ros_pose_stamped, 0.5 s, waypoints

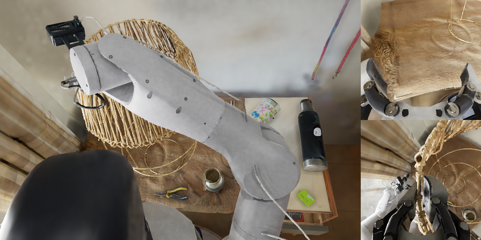R 375 138 628, 41 63 -66, 61 -73 -31, 2. L 247 343 140, 93 -25 -28, -25 -97 4, 126. Camera 2 -198 1086, 49 16 -86, 8 -99 -14
right_pose: {position: {x: 0.3748, y: 0.1379, z: 0.6277}, orientation: {x: -0.874, y: -0.255, z: -0.315, w: 0.267}}
right_gripper: {position: 0.0024}
left_pose: {position: {x: 0.2474, y: 0.3431, z: 0.1405}, orientation: {x: 0.795, y: -0.089, z: 0.592, w: 0.093}}
left_gripper: {position: 0.1262}

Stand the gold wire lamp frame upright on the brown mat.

right_pose: {position: {x: 0.3665, y: 0.1474, z: 0.6174}, orientation: {x: -0.877, y: -0.258, z: -0.314, w: 0.258}}
right_gripper: {position: 0.0000}
